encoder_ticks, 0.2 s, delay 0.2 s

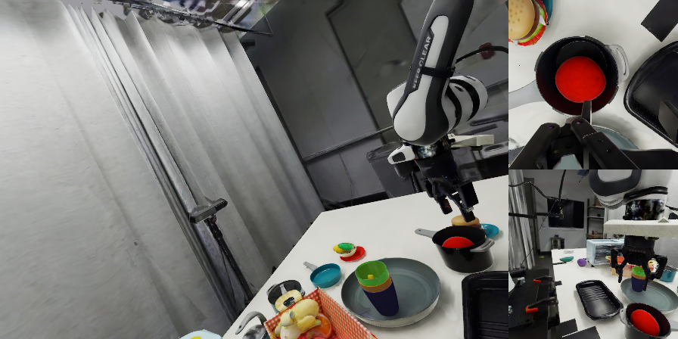R joints -8 8 -22 -136 6 144 -72, 432 -258 166, -1 0 -100, -61 79 1, 67. Camera 345 449 519, 66 -75 -7, -70 -58 -43
1957,2145,1794,500,2115,3689,1228,67

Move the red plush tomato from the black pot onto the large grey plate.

1903,2271,1817,600,2202,3708,1111,67
